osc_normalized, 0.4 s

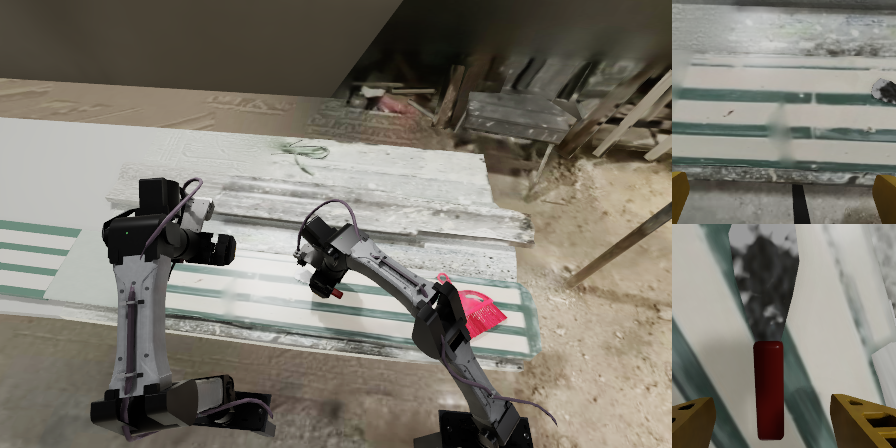R 322 93 77, 8 18 -98, 91 -42 0, 58. L 272 353 295, 44 0 -90, -2 -100 -1, 94. Camera -86 48 951, 56 3 -83, 8 -100 1

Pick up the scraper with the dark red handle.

[0.016, 0.074, -0.167, -0.010, -0.001, 0.001, -0.15, 0.000, 0.000, 0.000, 0.000, 0.000, 0.000, -1.00]
